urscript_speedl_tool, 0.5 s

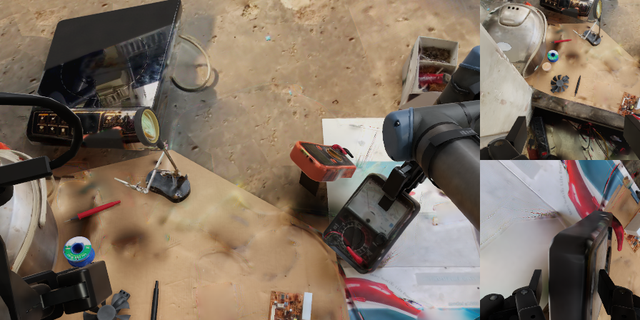R 289 893 530, -33 90 -28, -69 -44 -57, 54. L -180 438 168, -14 87 48, 96 -1 29, 88. Camera 1030, 0 82 57, 100 0 0

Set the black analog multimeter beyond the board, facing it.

speedl(in_tool([0.002, -0.025, 0.039, 0.00, 0.02, -0.06]), a=5) # right
rq_move(215) # right
speedl(in_tool([0.000, 0.000, 0.000, 0.00, 0.00, 0.00]), a=5) # left
rq_move(0) # left
